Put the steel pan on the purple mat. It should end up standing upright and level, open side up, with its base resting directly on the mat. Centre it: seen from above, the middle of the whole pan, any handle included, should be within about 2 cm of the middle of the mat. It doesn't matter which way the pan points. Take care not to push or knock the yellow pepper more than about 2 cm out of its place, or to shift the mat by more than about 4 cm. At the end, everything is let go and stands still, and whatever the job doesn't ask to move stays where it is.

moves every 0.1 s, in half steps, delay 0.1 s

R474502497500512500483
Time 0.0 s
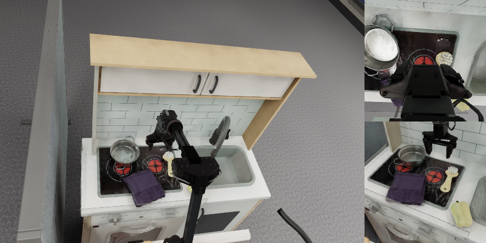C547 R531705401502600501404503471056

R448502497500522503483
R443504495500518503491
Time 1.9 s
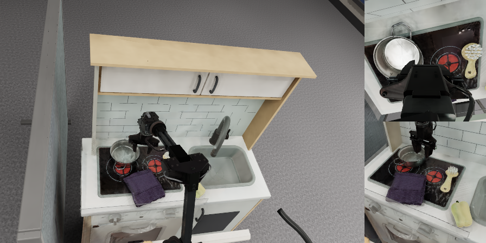C547 R518709398503600499400502498040

R496500502
hold
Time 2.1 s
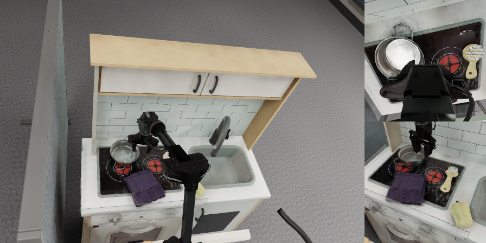C547 R517709398502600499400502498040

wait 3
R499516502
R497528500
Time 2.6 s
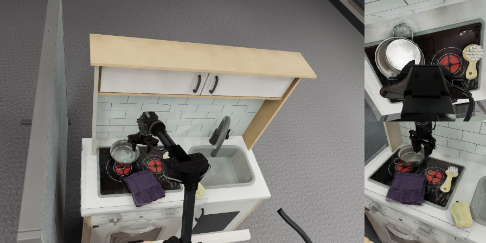C547 R517709399502600500400502498040

R498532496
R499528494
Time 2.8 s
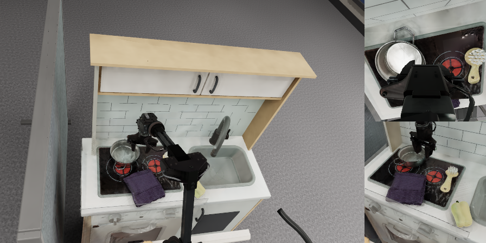C547 R516712400501600502400501498040

R498522496
R499518494
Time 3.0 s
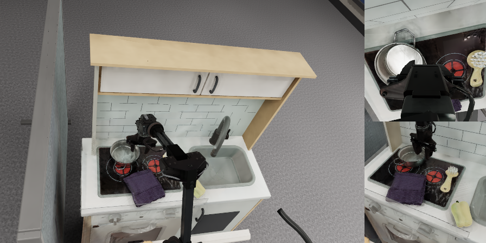C547 R516713401501600502400501498040

R499518494
R501520493
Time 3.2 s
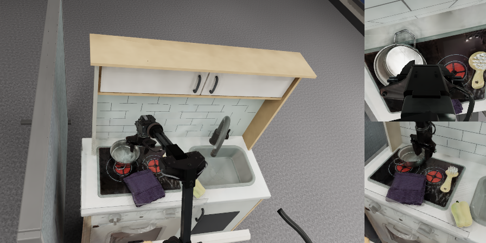C547 R516714401501600503400501498040

R503522493
R502518491
